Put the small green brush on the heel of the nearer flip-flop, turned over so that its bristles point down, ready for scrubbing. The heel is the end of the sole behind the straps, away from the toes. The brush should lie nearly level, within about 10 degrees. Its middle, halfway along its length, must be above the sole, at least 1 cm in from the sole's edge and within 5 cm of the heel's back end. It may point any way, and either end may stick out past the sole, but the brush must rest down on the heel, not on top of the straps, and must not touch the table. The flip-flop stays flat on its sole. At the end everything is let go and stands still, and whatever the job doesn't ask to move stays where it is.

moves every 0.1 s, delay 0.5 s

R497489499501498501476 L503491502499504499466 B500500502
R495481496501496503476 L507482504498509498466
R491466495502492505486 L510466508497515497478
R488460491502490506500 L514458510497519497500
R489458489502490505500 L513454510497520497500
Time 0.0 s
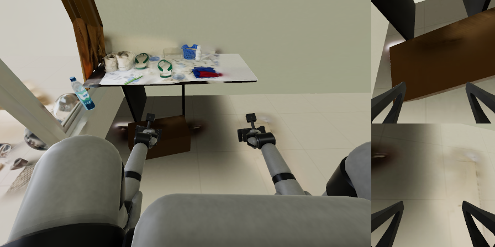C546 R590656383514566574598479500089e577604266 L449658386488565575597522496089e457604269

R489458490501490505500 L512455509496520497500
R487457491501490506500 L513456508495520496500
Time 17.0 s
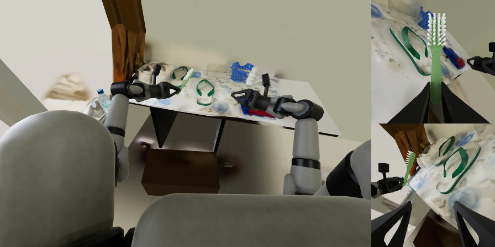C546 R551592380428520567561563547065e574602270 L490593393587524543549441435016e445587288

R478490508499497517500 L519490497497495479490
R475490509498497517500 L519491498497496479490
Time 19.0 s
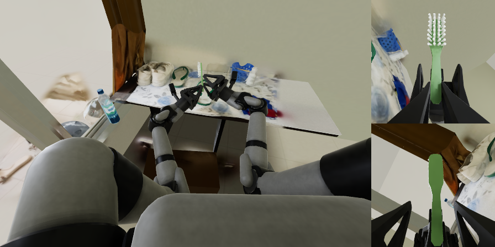C546 R517581395422476558507588546065e548597285 L516586389571463560493411454016e486602277

R498500502 L499497501
R498500501 L499498501
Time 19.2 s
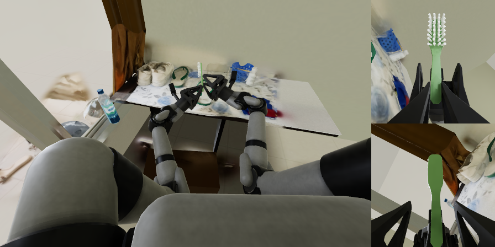C546 R516581396423476559507588546065e548596286 L516586389571463560493411454016e486602277

R498500501
R498500501
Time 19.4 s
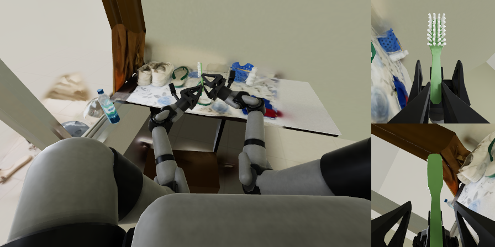C546 R515580397422476558507588546065e547596286 L516586389571463560493411454016e486602277

R498500501
R498500501
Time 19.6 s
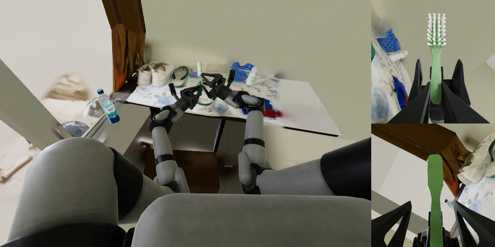C546 R515580397423476558507588546065e547596286 L515586389571463560493412454016e486602277

R498500501
hold
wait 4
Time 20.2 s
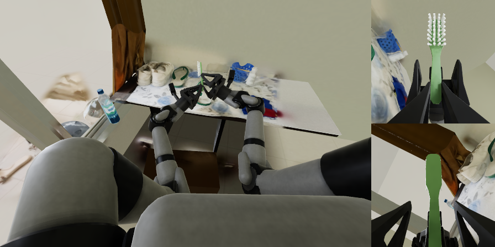C546 R514580397422476559508589546065e547595286 L515585389571463560492412454016e486602277

R500500503
R499499506
